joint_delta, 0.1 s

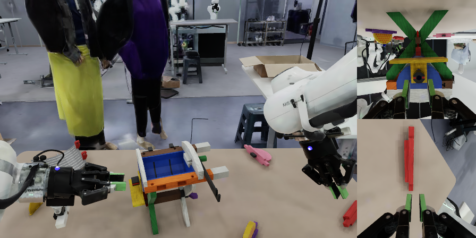R joints 33 9 -24 -118 -19 99 63, 456 -422 86, -35 -43 -83, -61 -57 56, 16. L joints -9 -8 1 -153 -103 113 -34, 435 140 138, 28 -93 -23, 96 29 -2, 32. Camera -90 -28 567, 90 3 -44, 3 -100 -2

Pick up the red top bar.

R496497498484513516499499 L500500500500500500500499
